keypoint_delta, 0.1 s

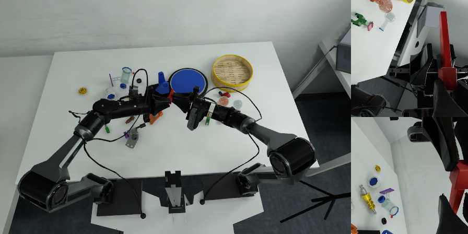R -12 647 418, -92 -2 38, 18 -90 39, 20. L -42 624 384, 89 32 34, 19 -91 37, 13. Camera 924, -1 89 46, 100 1 0

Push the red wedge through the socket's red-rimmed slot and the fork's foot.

R517498491500502497501494500 L500500500497512495503488505
